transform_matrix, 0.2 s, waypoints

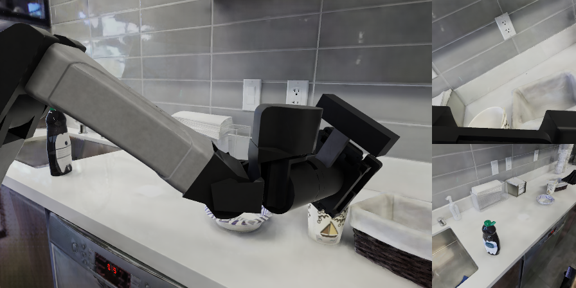R 512 -285 142, 100 -9 -3, -10 -89 -45, 33. Camera 70 -452 304, 68 70 -22, 72 -69 2
matrix: -0.014 -0.099 0.995 0.512 -0.451 -0.887 -0.094 -0.285 0.892 -0.450 -0.032 0.142; gripper: 0.033

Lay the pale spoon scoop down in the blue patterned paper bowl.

matrix: -0.004 -0.109 0.994 0.512 -0.461 -0.882 -0.099 -0.287 0.888 -0.458 -0.047 0.134; gripper: 0.034
